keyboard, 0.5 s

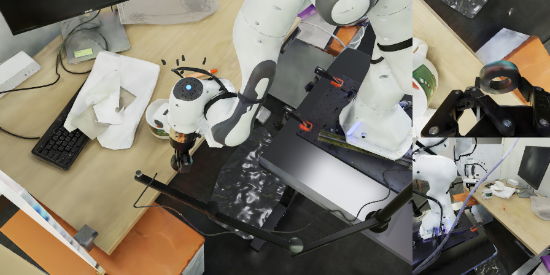R -79 1098 564, -11 99 -4, 21 -2 -98, 64. Camera 1183, 0 86 51, 100 0 0

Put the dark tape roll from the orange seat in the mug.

> a29 r40 w75 i1 e1 l2 x40
